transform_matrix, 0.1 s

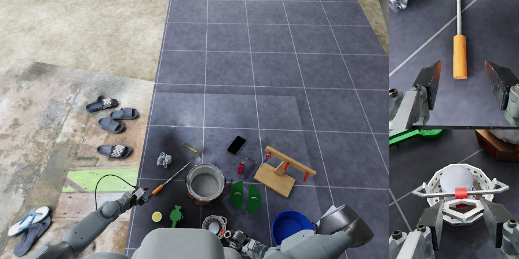R 166 -178 146, 38 59 -71, 84 -55 -1, 40. L 384 271 94, 51 -47 -72, -71 -70 -5, 48. Camera 73 -28 1434, 49 3 -87, 4 -100 -1
right matrix: 0.392 0.838 0.380 0.166 0.591 -0.546 0.594 -0.178 0.705 -0.008 -0.709 0.146; gripper: 0.040
left matrix: 0.482 -0.714 0.508 0.384 -0.542 -0.698 -0.467 0.271 0.688 -0.050 -0.724 0.094; gripper: 0.048

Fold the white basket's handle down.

right matrix: 0.336 0.838 0.430 0.154 0.508 -0.546 0.666 -0.199 0.793 -0.005 -0.609 0.119; gripper: 0.000
left matrix: 0.483 -0.713 0.508 0.384 -0.543 -0.699 -0.466 0.271 0.688 -0.051 -0.724 0.094
